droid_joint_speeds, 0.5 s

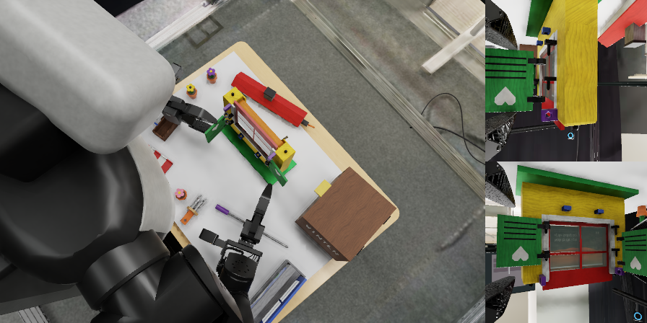R joints -1 -38 73 -74 47 19 -59, 296 -132 123, 86 50 -1, 2 -1 100, 92. L joints 8 30 -24 -68 80 34 -55, 284 85 144, 48 -88 0, 0 0 100, 83. Camera 117 -236 1142, 15 19 -97, 78 -62 0

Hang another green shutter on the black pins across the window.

[0.00, 0.00, 0.00, 0.00, 0.00, 0.00, 0.00, 0.00, -0.06, -0.01, 0.00, 0.05, 0.00, 0.04, 0.02, 0.55]
